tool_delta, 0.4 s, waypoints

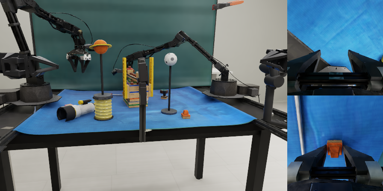R -79 258 1247, 3 100 -1, -13 1 99, 30. L -365 114 1139, 0 100 1, 85 1 -52, 55. Camera 274, 0 22 98, 100 0 0

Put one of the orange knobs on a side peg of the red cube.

R506497496499502498512 L500500500500500500501
